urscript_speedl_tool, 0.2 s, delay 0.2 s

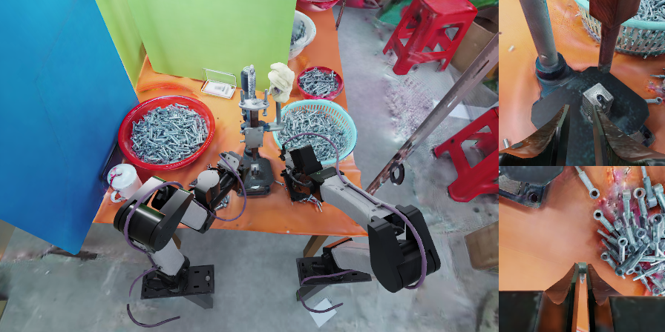R 128 838 401, -26 87 43, 92 8 39, 6. L -26 793 477, 56 12 82, 83 0 -56, 21. Camera 894, -1 85 52, 100 1 0

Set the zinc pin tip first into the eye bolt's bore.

speedl(in_tool([0.067, -0.032, 0.008, -0.02, 0.75, 0.24]), a=5) # right
rq_move(255) # right
speedl(in_tool([0.001, -0.059, -0.010, -0.86, 0.08, 0.10]), a=5) # left
rq_move(191) # left
